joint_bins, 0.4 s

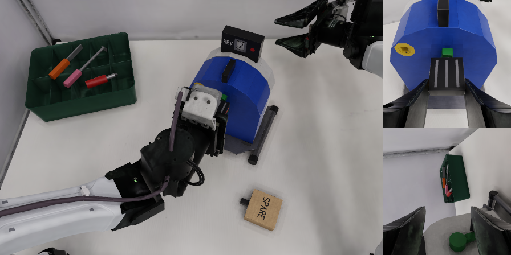R joints -2 132 101 8 -51 70, 576 -170 189, 60 76 -24, -12 -21 -97, 59. L joints -57 85 42 33 -33 -6, 310 -1 213, 91 -40 -12, -40 -92 3, 40. Camera -3 6 703, 50 7 -86, 4 -100 -5

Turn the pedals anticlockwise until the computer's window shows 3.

128 128 128 128 128 128 180 153 131 102 158 151 133 0
